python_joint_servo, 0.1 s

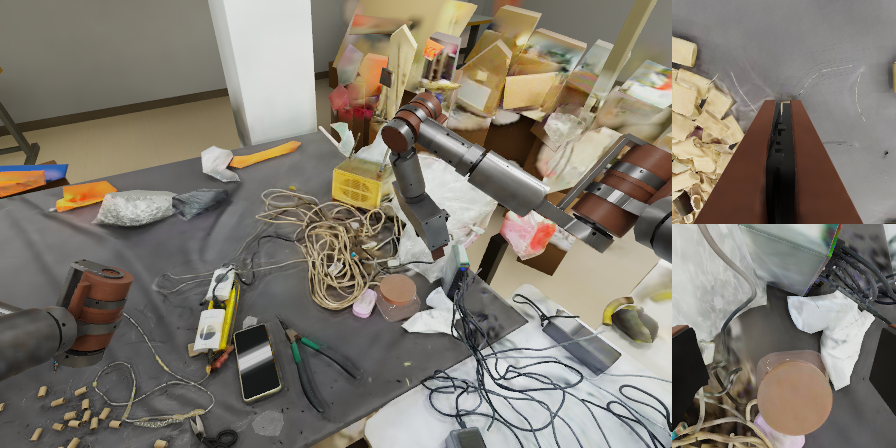R joints -14 84 37 -54 38 120 119, 669 -213 194, 8 -37 -93, -97 -23 1, 72. L joints -140 -88 15 -103 51 112 77, 426 686 54, 1 1 -100, 5 -100 -1, 0. Torso joints 503. Base. Camera 152 0 691, 76 -1 -65, -2 -100 -1
right.servo_j([-0.236, 1.463, 0.647, -0.938, 0.661, 2.091, 2.069])
right.gripper.move(0.072)
left.servo_j([-2.443, -1.541, 0.254, -1.798, 0.894, 1.953, 1.344])
left.gripper.move(0.000)
torso.move(0.503)
base.move(0.000, 0.000, 0.000)

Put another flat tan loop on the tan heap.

left.gripper.move(0.033)
